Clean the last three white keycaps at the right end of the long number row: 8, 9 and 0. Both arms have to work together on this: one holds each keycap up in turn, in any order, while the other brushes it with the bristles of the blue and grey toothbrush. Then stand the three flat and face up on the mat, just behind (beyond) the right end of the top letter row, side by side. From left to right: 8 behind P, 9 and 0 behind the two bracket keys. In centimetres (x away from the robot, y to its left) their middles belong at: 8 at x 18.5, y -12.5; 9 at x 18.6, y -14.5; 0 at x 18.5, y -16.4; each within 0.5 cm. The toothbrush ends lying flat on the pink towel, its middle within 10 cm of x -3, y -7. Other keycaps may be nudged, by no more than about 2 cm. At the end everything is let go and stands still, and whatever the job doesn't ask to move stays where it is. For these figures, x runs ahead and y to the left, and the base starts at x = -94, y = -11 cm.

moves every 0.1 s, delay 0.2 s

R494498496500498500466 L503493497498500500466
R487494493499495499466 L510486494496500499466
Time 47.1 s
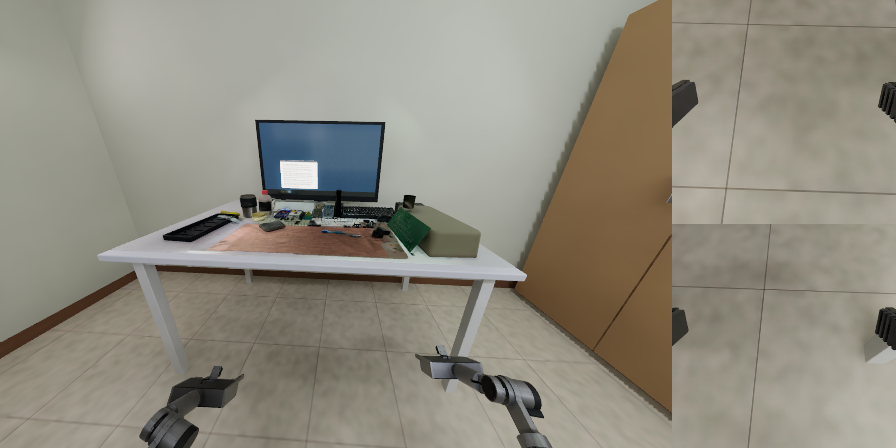C520 R599681383499568573600502500092e605639255 L409694371501569573600501498093e401641244 E500521

R475489486498490498476 L516472488492499499476
R464486480498486497489 L520461482489499499489
R458485476498484496495 L523454481488499499495
R457484475497483496500 L524453479487499499500
R456483474497483497500 L524451480487499499500
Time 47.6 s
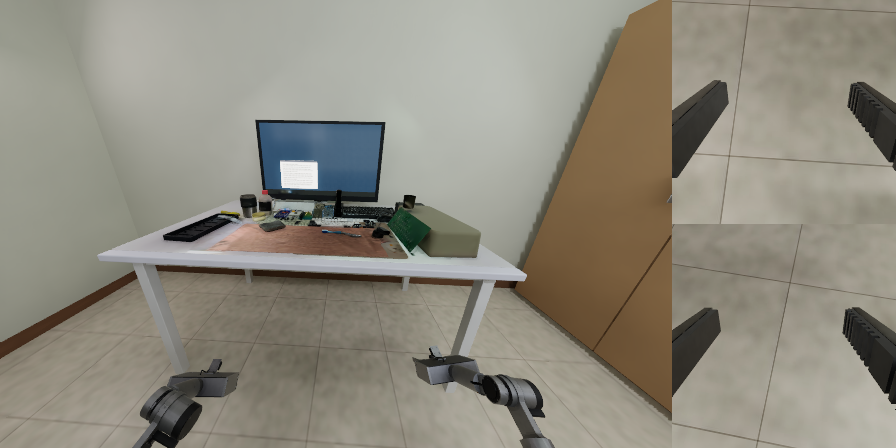C520 R584676375487571570598498520059e605639254 L414679363499580560600500502061e405640252 E500521

R456482474497483497500 L523451480487499499500
R456482475497482496500 L523450481488499499500
R456482475498482496500 L524450481488499499500
R456482475498483497500 L523451481488499499500
R456483474497483497500 L522453482488499499500
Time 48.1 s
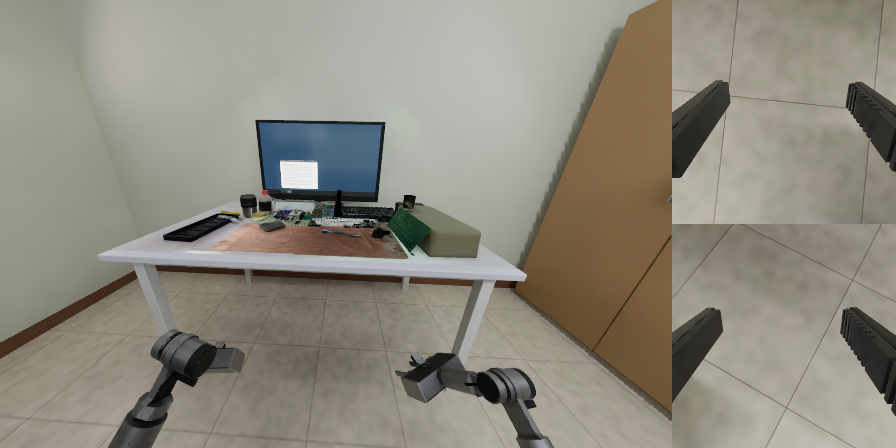C520 R561668360471577558586494550058e605638257 L424654351497592538600501506060e418634275 E500521

R456482475497483496500 L517466488492499499500
R456482475498483496500 L512477493495500499500
R456482475498482497500 L507490496
R456482474498482497500 L505496500
R456481474498483497500 L503499499
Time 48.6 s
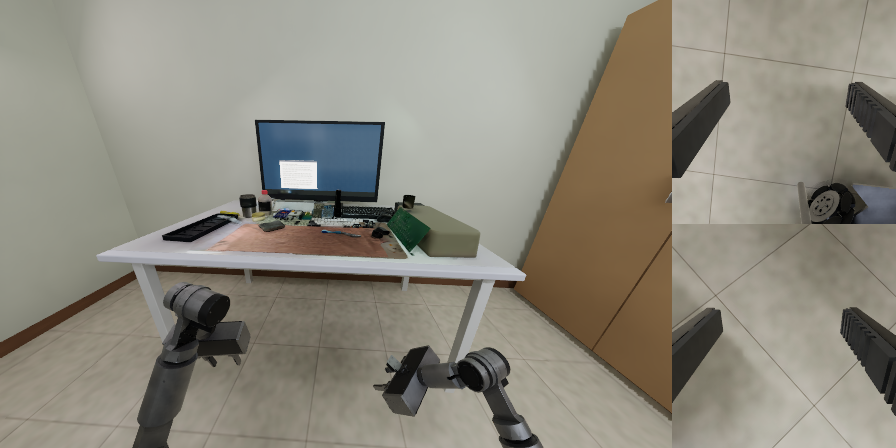C520 R538660347460582542565494576058e598636267 L431638346497597526600501509060e428623291 E500521

R456482474497483496500 L503500499
R456482475497482496500 L503500500
R456481475498482497500 L503500500e508500497
R456482474498483497500 L502500499e508500497
R456482473498483497500
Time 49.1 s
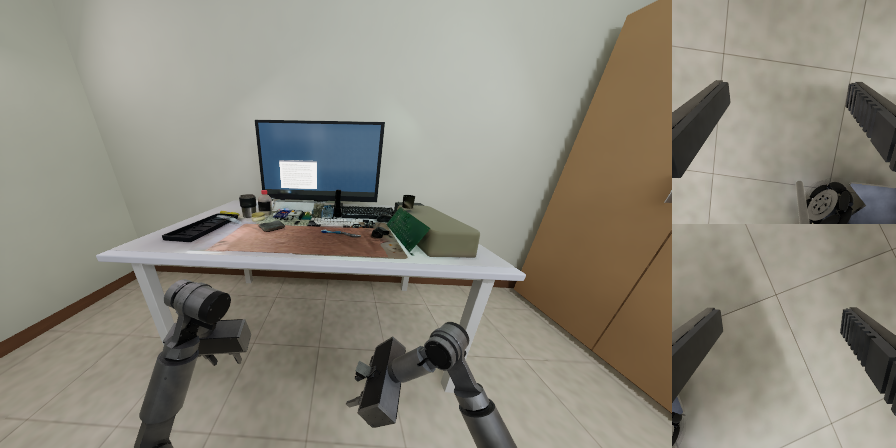C520 R514651333454586523537495593058e585630279 L431638345497597526600501508060e429622292 E500521

R456482474498482496500
R456482474497482496500
R458482475498484497500
R461483476498484497500
R472488483499488498500
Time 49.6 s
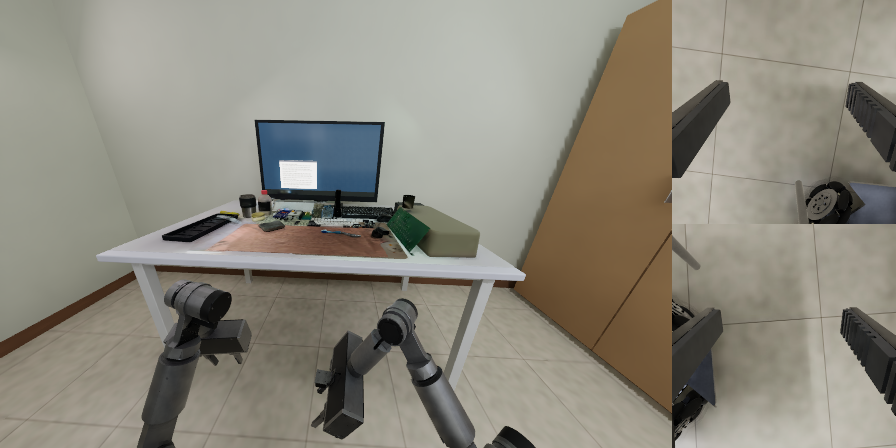C520 R491643320455589503506500600058e569620288 L431638345497597525600500508060e431622291 E500521

R482492489500493499500
R492496495500497499500 Le507500498
R498498498 Le507500498
R500499500
hold
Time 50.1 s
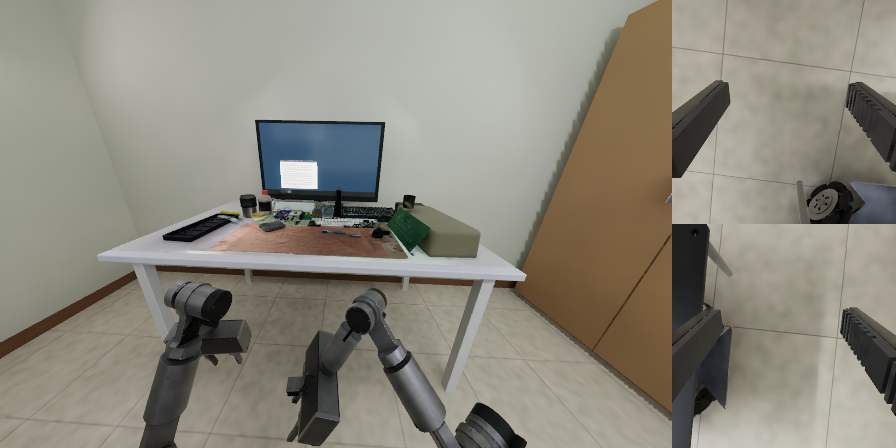C520 R482639314457590496494501600058e560613290 L431638345498597526600500508060e432622291 E500523

hold
E500646
E500646
E500603
E500532
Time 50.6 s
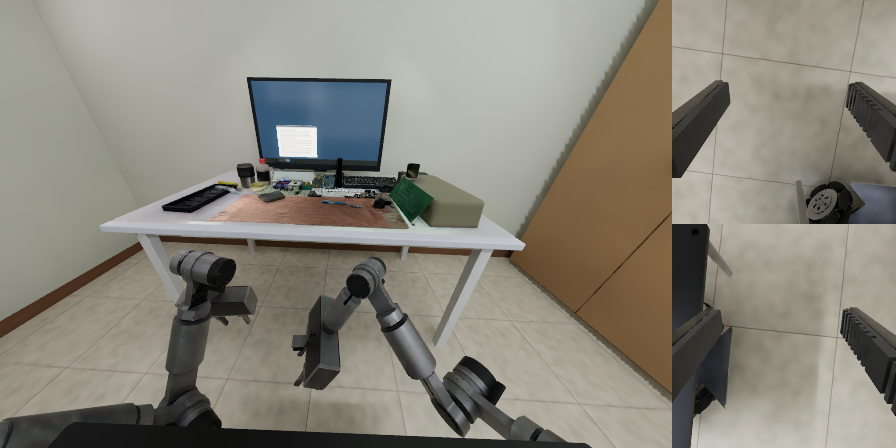C529 R479639310457590496494501600058e557613285 L428638340498597526600500508060e429622286 E500534

hold
hold
R500493500e500493500 L500493500e500494499
R500486500e500486500 L500486501e500487500
R500483500e501482498 L500483501e499482497
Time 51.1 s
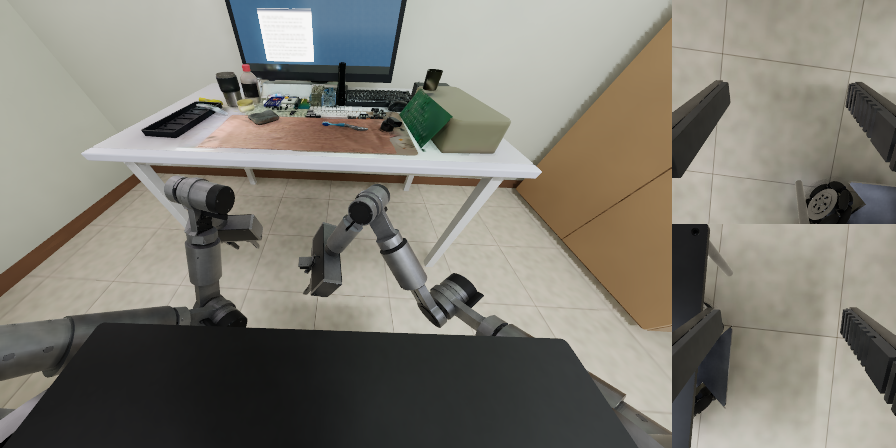C549 R481636307458591497495501600058e558609282 L430635338498597525600501507060e431618284 E500550

R500481500e501479498 L500482500e499481496
R500482500e501481499 L500482500e499482498
R500484500e502481498 L500482500e498481496
R500482500e502479498 L500481500e499480495
R500481500e501480499 L500482500e499481497
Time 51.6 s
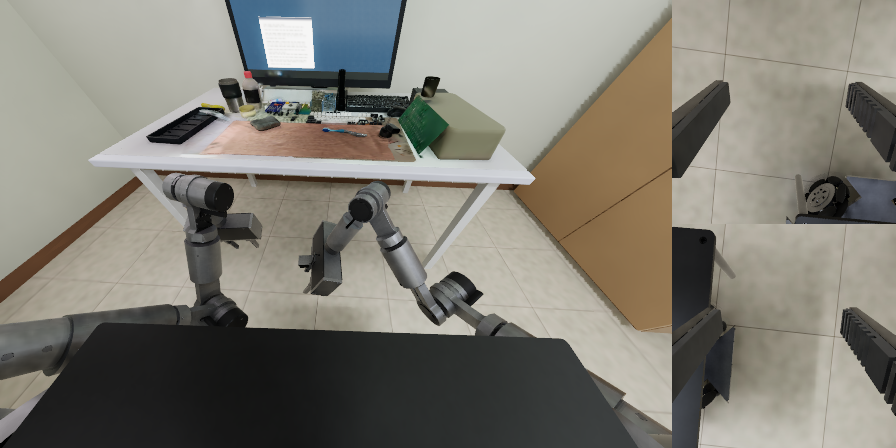C548 R475627314457590497496501600058e552602288 L425627345498597525600500506060e425612291 E500550

R500481500e500481500 L500482500e500482499
R500483500e501481498 L500483500e499482496
R500482500e501480498 L500482499e499481496
R500482500e501481499 L500482500e499482498
R500483500e502481498 L500482501e498481496
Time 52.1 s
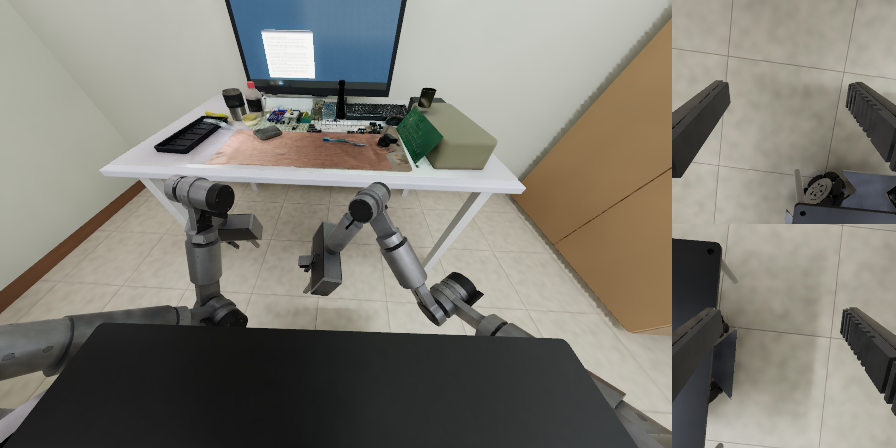C549 R481631309458591497495501600058e558604284 L430630340498597525600501507060e431614286 E500550

R500482500e502479498 L500481500e499480496
R500482500e501481499 L500482499e499481497
R500481500e500482500 L500482500e500482499
R500482500e501481498 L500482500e499482497
R500482499e501480498 L500481500e499480496
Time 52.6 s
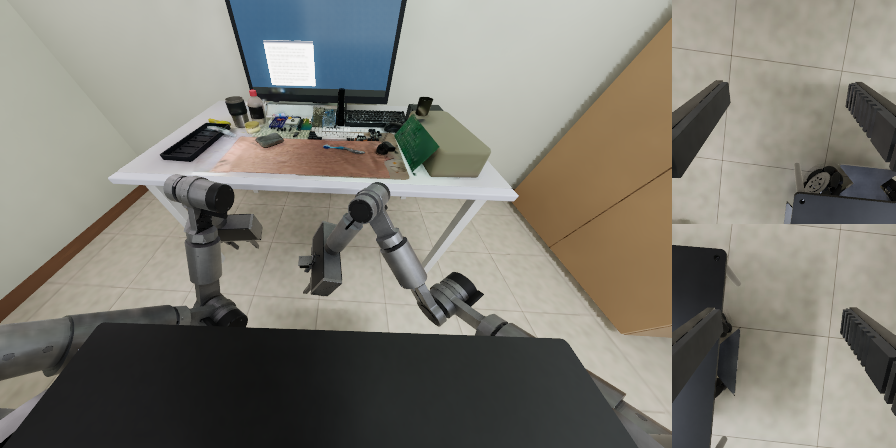C549 R473630307458591497496501600058e550604282 L423629338498597525600501506060e423613285 E500550

R500482500e501481499 L500482500e499482498
R500483500e501480498 L500483500e498482496
R500481500e501479498 L500481500e499480495
R500481500e501480499 L500482500e500481497
R500483499e502480497 L500482501e498481495
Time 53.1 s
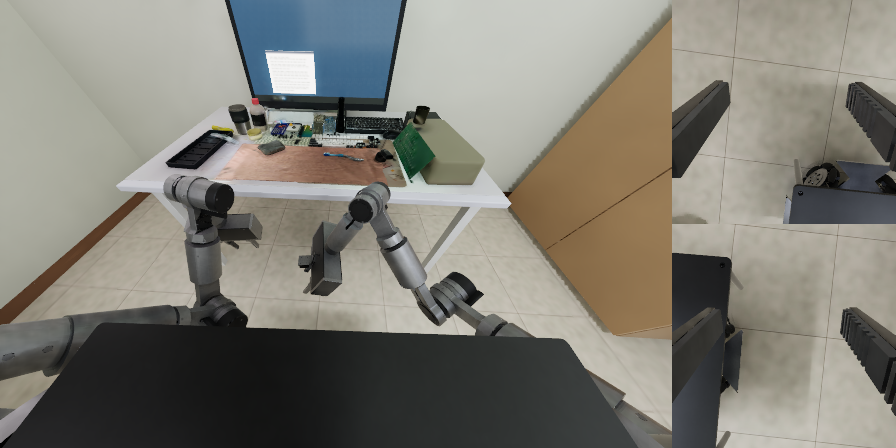C549 R474628309458591497494501600058e551602285 L423628340498597525600501508060e424612286 E500550

R500482500e502479497 L500481500e498480495
R500482500e501480499 L500482500e499481496
R500482500e501481500 L500482500e500482498
R500483500e501481498 L500482500e499482496
R500481500e501480498 L500482499e499481496
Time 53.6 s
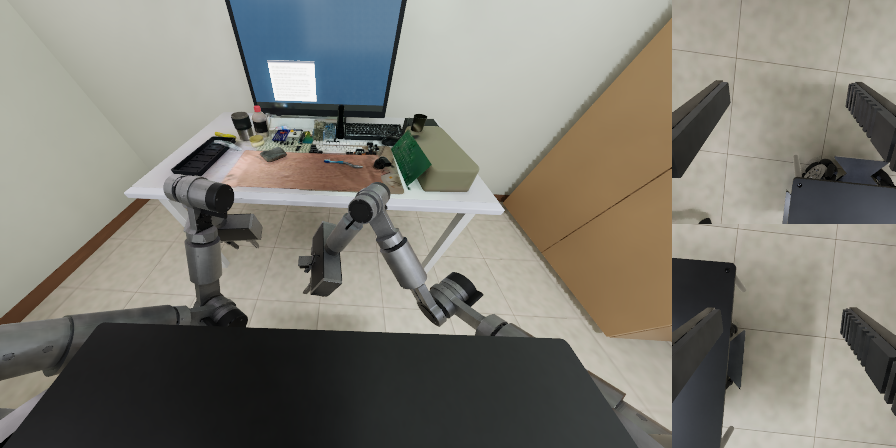C549 R484632310458590496494501600058e561607286 L433632340498597525600500508060e434616286 E500550

R500482500e500481499 L500482500e499482498
R499483500e502481498 L500483500e498482496
R500482500e502479498 L500482500e499480495
R500482500e501480499 L500482499e499481497
R500483500e502480498 L500482500e498481495
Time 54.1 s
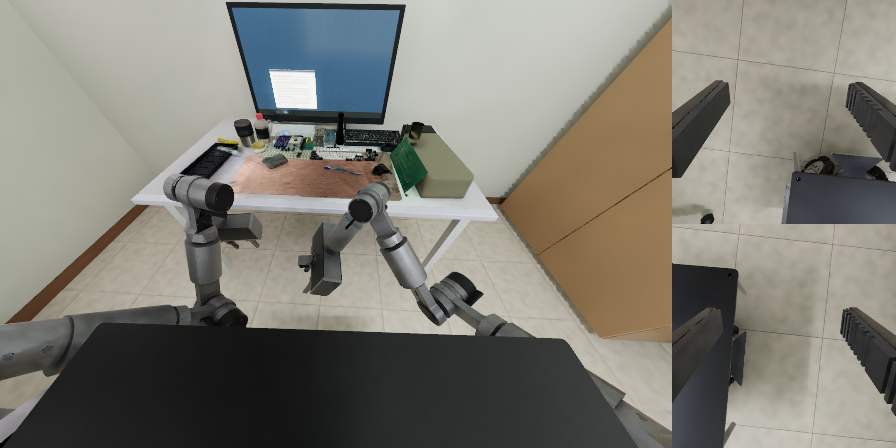C549 R478628309458591498497501600058e554602283 L427627341498597525600500505060e427611288 E500550

R500481500e502479497 L500481500e498480495
R500481500e501480498 L500482500e499481496
R500484499e502480497 L500483501e498481494
R500482500e502478497 L500482500e498479494
R500482500e501480498 L500482500e499480496
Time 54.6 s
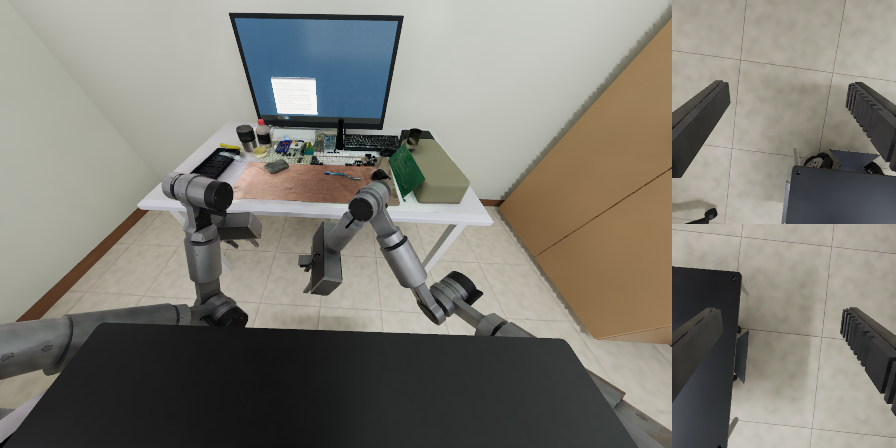C549 R477633308457590497494501600058e554608284 L426632339498597525600500508060e428617286 E500550

R500481500e501481499 L500482500e500481498
R500482500e502480498 L500482500e499481496
R500482500e502479498 L500481500e498480496
R500482500e501481499 L500482500e499481497
R500482500e500482499 L500482500e500482499
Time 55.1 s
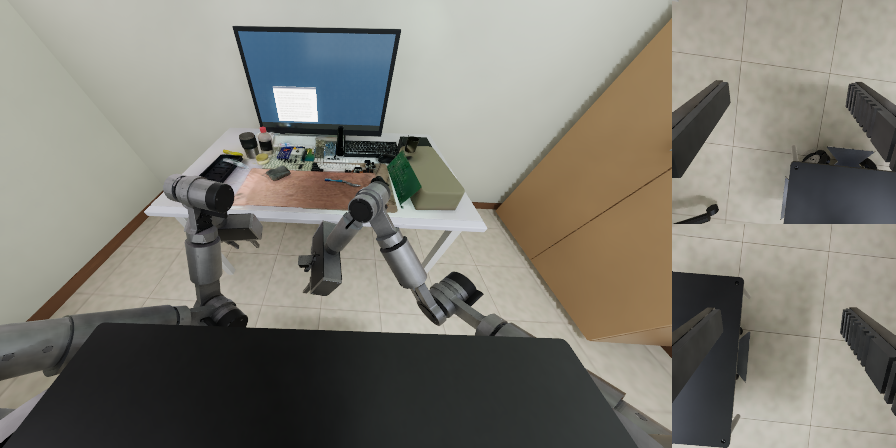C548 R474630309457590498497501600058e551604283 L424629341498597525600500505060e424614287 E500550

R500483500e501481498 L500482500e499482496
R500481500e501479498 L500481499e499481496
R500481500e501481500 L500482500e499482498
R500483499e502481498 L500483501e498482496
R500482500e501479498 L500482500e499480495
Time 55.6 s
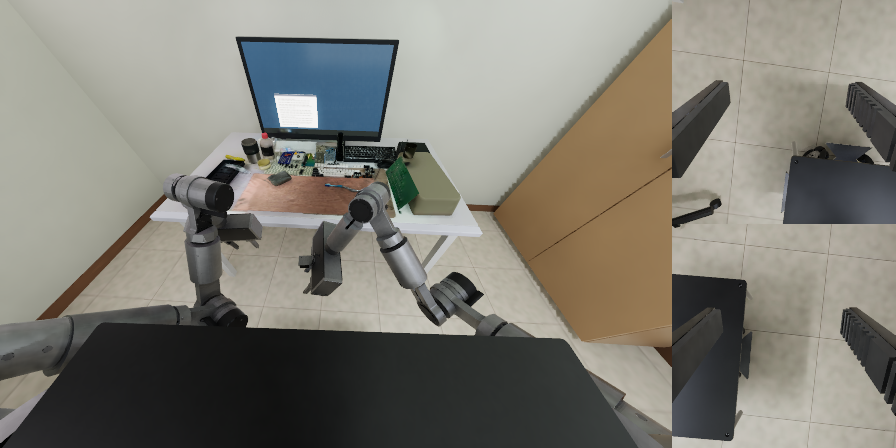C548 R477630310458591497496501600058e553604284 L426629341498597525600500506060e426613287 E500550

R499482500e501480499 L500482499e499481497
R500482500e500482500 L500482500e499482499
R500488500e501486498 L500488501e499487497
R500494500e501492498 L500494500e499493496
Re501497498 Le499498496
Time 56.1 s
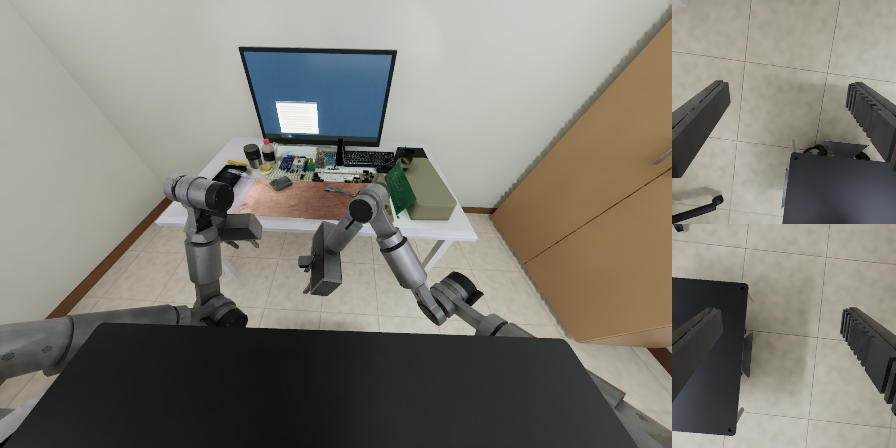C548 R475632311458590497495501600058e553607286 L424631341498597526600500507060e425616288 E500550

Re501497498 Le499498496
Re501497498 Le499498496
Re502497498 Le498498496
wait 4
B505499499
B510499498
B515499498
B518498498
B519498498
B519498498
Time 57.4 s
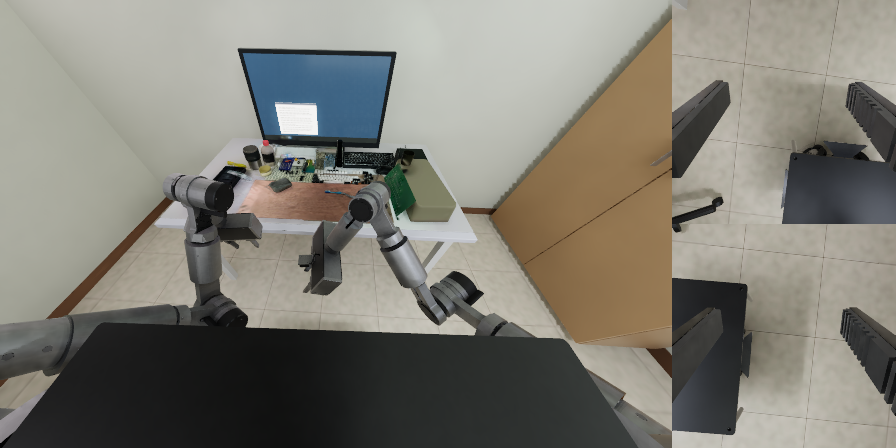C549 R480632310458590497495501600058e557606285 L429631341498597525600500507060e430616287 E500550

B518498498
B518498498
B518498498
B518498498
B518498498
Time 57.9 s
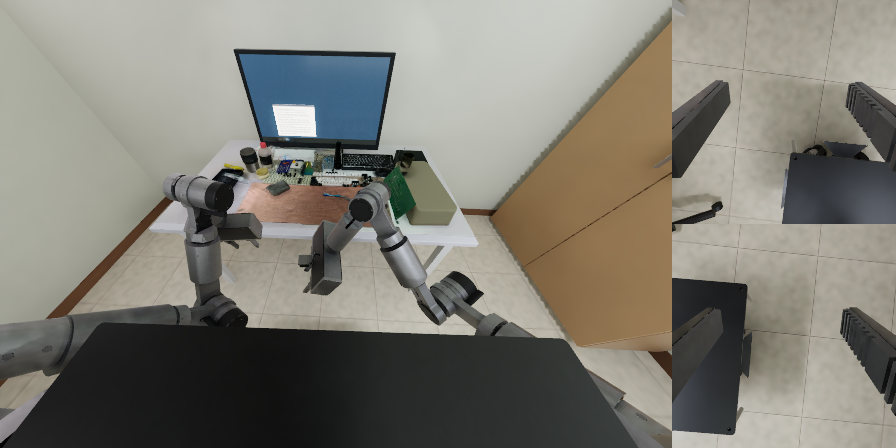C549 R479629314458590497495501600058e556604289 L428629344498597525600500507060e429613291 E500550

B518498498
B518498498
B518498498
B519498498
B519498498
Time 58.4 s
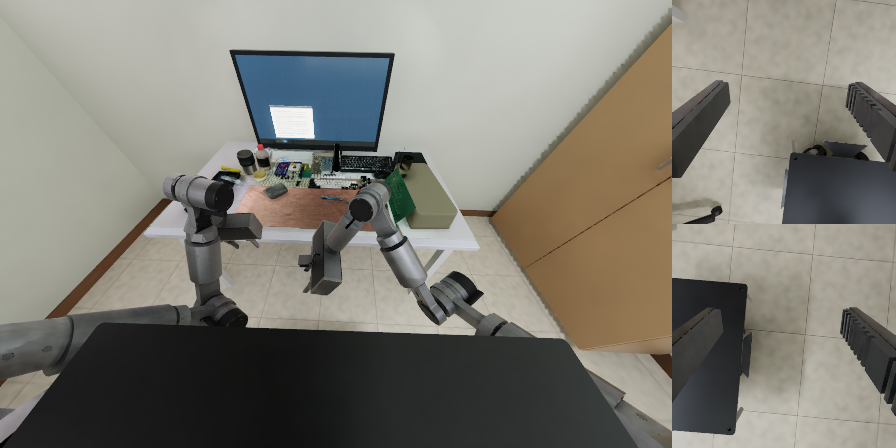C549 R483637309458590497494501600058e561611285 L432636339498597525600500509060e434621285 E500550

B519498498
B518498498
B518498498
B518498498
B518498498
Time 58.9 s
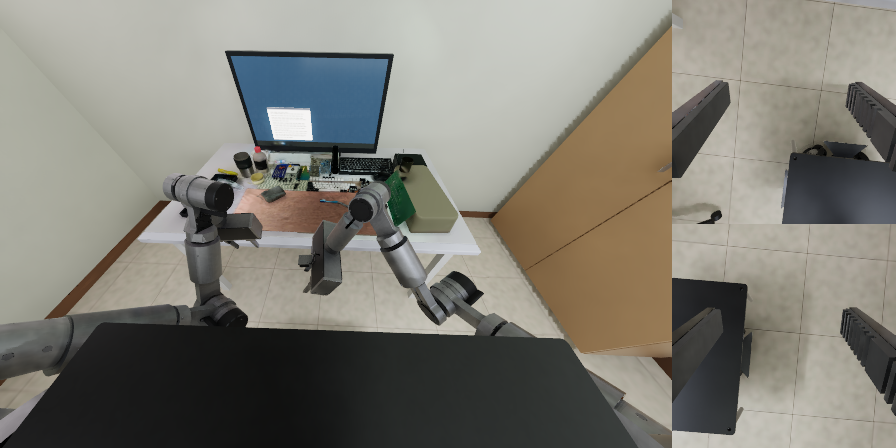C549 R480633311458590497495501600058e557607286 L429632341498597525600500507060e430617288 E500550

B518498498
B518498498
B518498498
B518498498
B518498498
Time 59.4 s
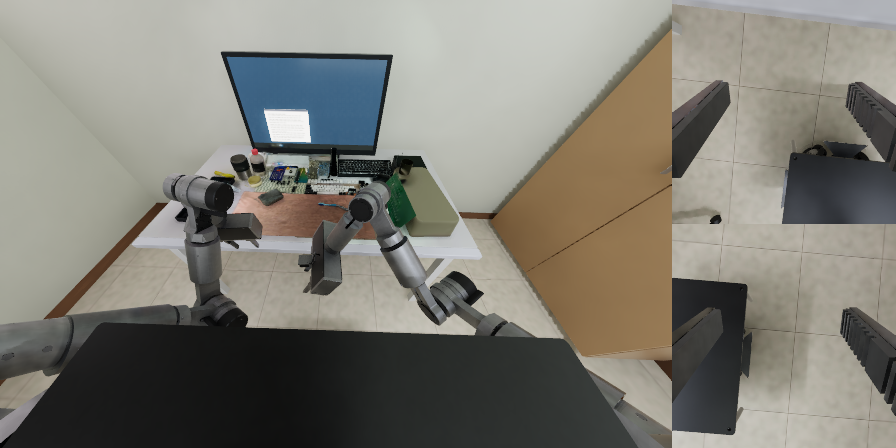C550 R482636309458590497494501600058e559610285 L431635339498597525600500508060e432619286 E500550

B518498498
B519498498
B519498498
B519498498
B518498498
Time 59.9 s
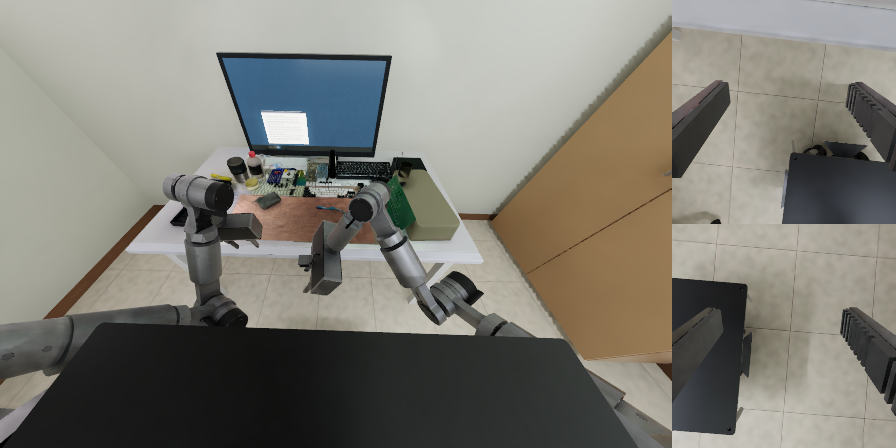C549 R479632311458590496493501600058e557607288 L428632341497597525600500509060e430616287 E500550

B518498498
B518498498
B518498498
B518498498
B518498498
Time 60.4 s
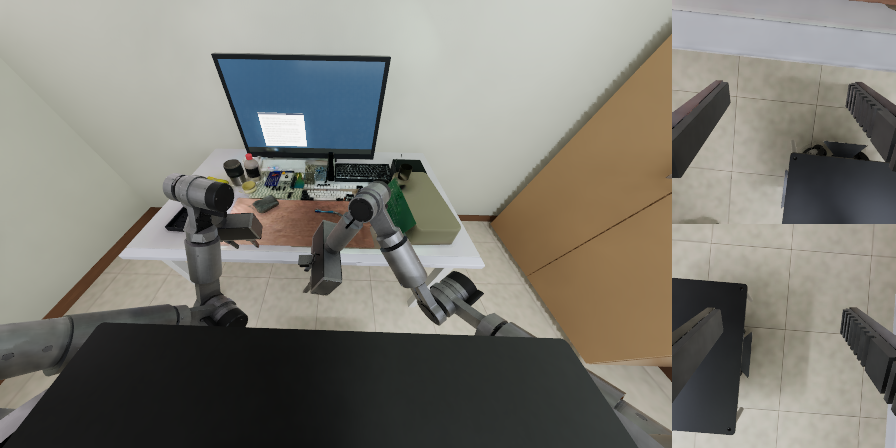C549 R482631313458590497495501600058e559605289 L431630344498597525600500507060e432615290 E500550

B518498498
B519498498
B519498498
B519498498
B518498498
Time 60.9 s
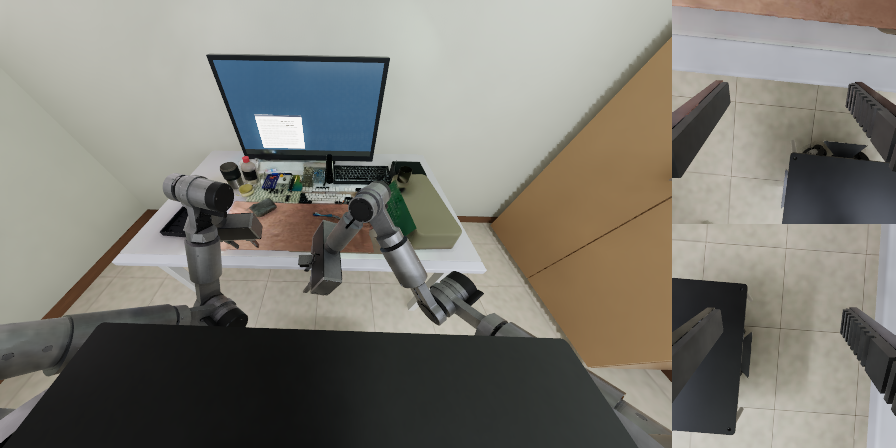C549 R483631309458590497495501600058e560606284 L432631339498597525600500507060e433615286 E500550

B518498498
B518498498
B518498498
B518498498
B518498498
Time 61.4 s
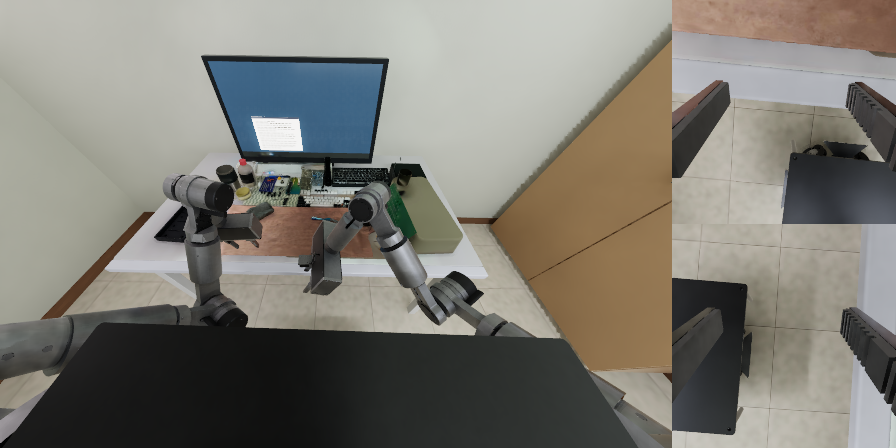C549 R479627311458590497495501600058e556601286 L429626342498597525600500507060e429611288 E500550

B518498498
B518498498
B519498498
B519498498
B519498498
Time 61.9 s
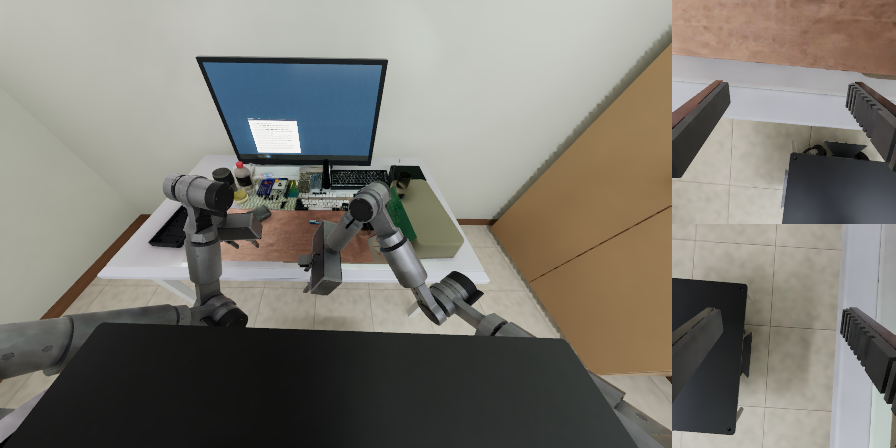C549 R483633311458590497495501600058e560607287 L432632342498597525600500507060e433617288 E500550

B518498498
B518498498
B518498498
B518498498
B518498498
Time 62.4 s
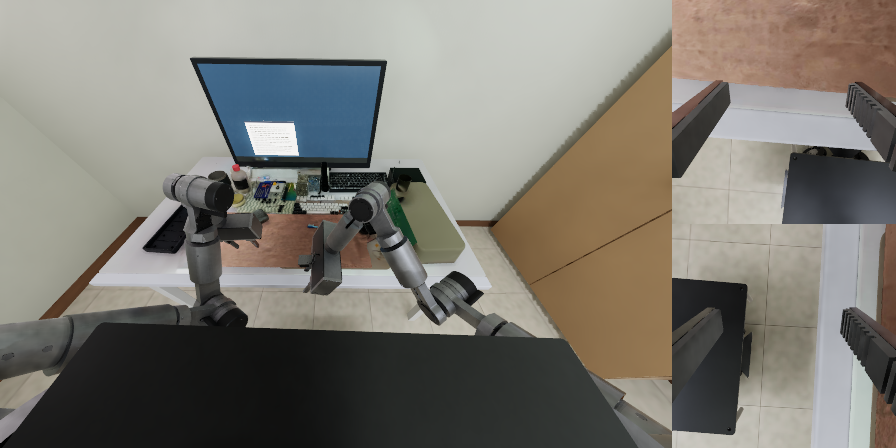C549 R482633307458590497494501600058e559607282 L431632337498597525600500508060e432617283 E500550

B518498498
B518498498
B519498498
B519498498
B519498498
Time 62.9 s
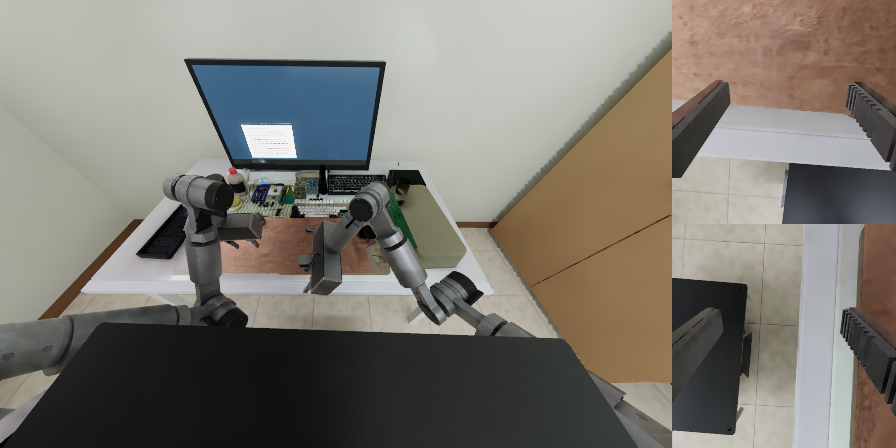C549 R477635310458590497494501600058e554609286 L426634341498597525600500508060e427618287 E500550

B518498498
B518498498
B518498498
B518498498
B518498498
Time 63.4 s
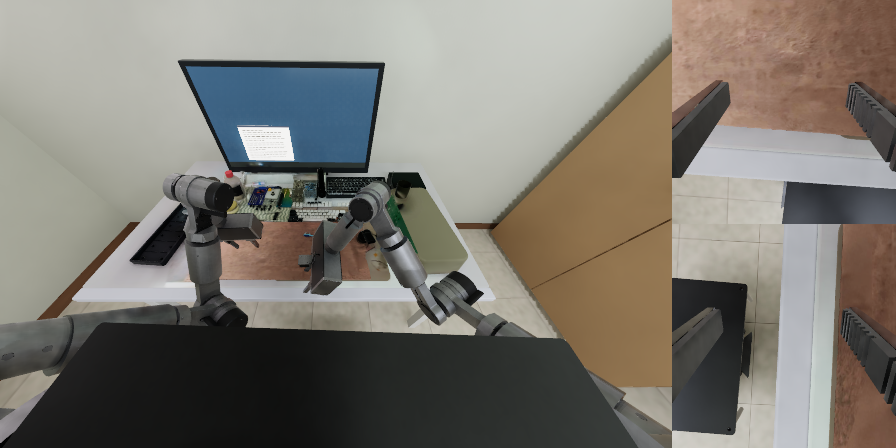C549 R483630313458590497495501600058e560604288 L432629344498597525600500507060e433614290 E500550

B518498498
B518498498
B518498498
B519498498
B519498498
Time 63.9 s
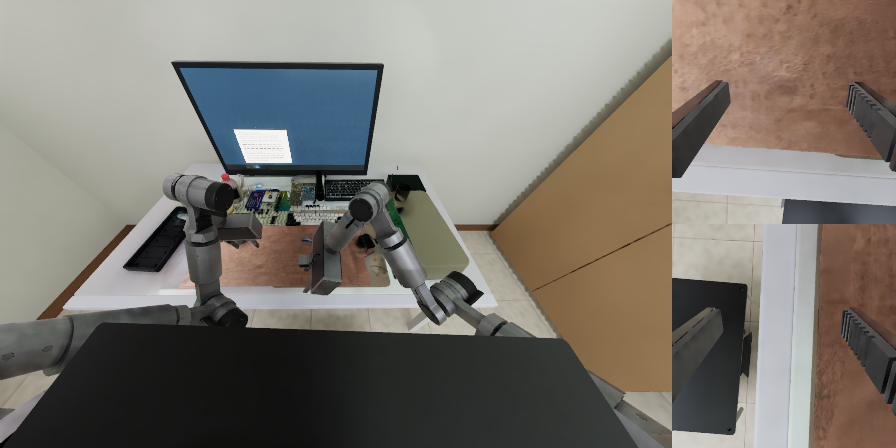C549 R482630308458590497495501600058e559604283 L431629338498597525600500507060e432614285 E500550

B519498498
B518498498
B518498498
B518498498
B518498498
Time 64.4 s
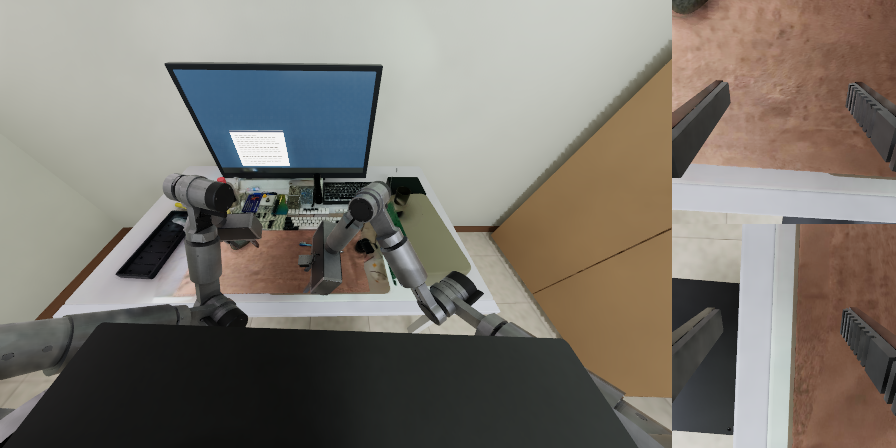C548 R478630312458590497495501600058e555604287 L427629342498597525600500507060e428613289 E500550

B518498498
B518498498
B518498498
B519498498
B519498498
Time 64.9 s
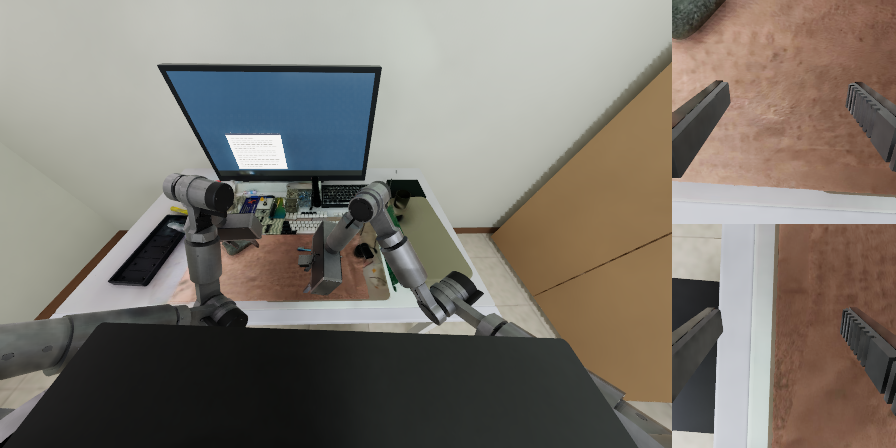C548 R480633312457590498496501600058e557607286 L430632343498597525600500506060e430616290 E500550

B519498498
B518498498
B518498498
B518498498
B518498498
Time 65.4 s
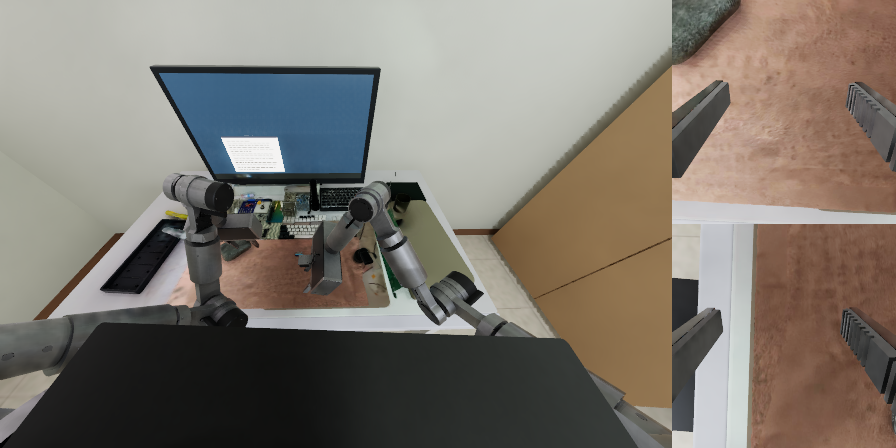C548 R480635313458590497494501600058e557609289 L429634344498597525600500508060e430619290 E500550

B518498498
B518498498
B518498498
B519498498
B519498498
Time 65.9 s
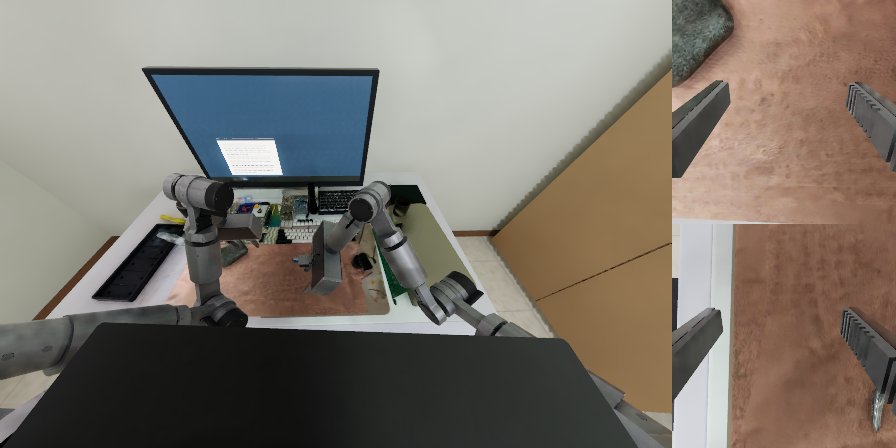C549 R479633310458590497495501600058e556608285 L428632340498597525600500507060e429617287 E500550

B519498498
B518498498
B518498498
B518498498
B518498498
